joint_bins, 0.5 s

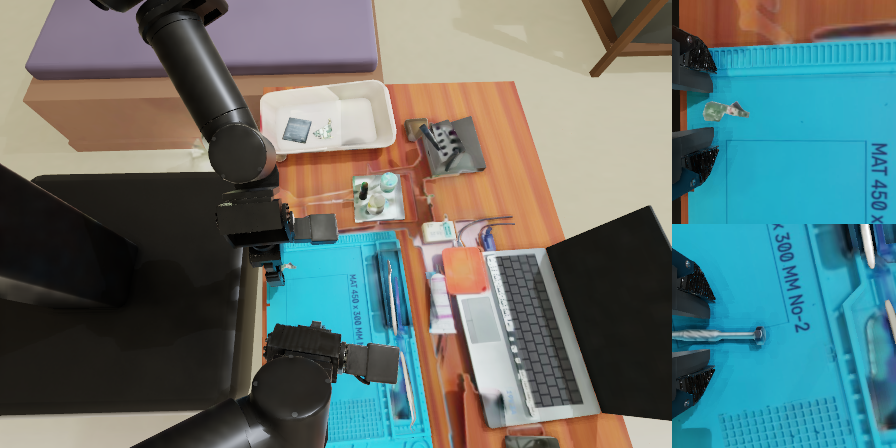R joints -18 -22 41 -62 -84 46 -45, 296 -185 24, 0 0 -100, -17 -99 0, 29. L joints -23 11 -73 -62 99 22 57, 217 1 23, -1 0 -100, 7 -100 0, 33. Camera 335 -202 714, 1 39 -92, 100 -3 0

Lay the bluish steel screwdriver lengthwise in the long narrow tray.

126 129 130 133 130 126 132 0 127 123 126 140 125 127 120 106
